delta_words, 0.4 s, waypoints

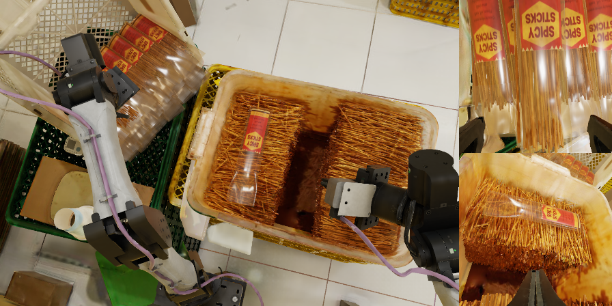R 95 734 127, -77 51 39, 20 -39 90, 0. L -356 813 330, -29 92 26, 69 1 72, 76. Camera 1038, -11 96 25, 99 11 0

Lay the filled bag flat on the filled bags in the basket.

R right 0 tipaway 0 L right 12 up 36 near 12 tipaway 8 tipleft 7 close 1
